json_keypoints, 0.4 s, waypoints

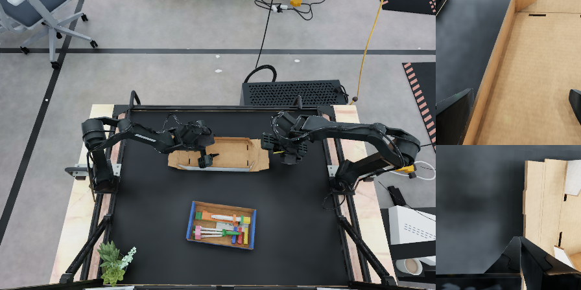R 126 -201 59, 0 37 -93, 4 93 37, 0. L 164 37 38, 26 -72 -65, -97 -20 -16, 80. Camera -294 19 1025, 42 0 -91, 1 -100 0
{"right": {"points": [125.5, -245.2, 170.8, 125.7, -210.4, 55.5, 126.5, -191.8, 62.8]}, "left": {"points": [133.1, 123.3, 116.0, 115.9, 27.3, 30.1, 212.3, 47.3, 46.3]}}

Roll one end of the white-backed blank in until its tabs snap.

{"right": {"points": [121.6, -255.2, 156.2, 121.8, -214.2, 43.0, 122.5, -196.0, 51.3]}, "left": {"points": [134.3, 124.1, 113.0, 118.3, 29.1, 25.8, 214.2, 49.6, 42.6]}}
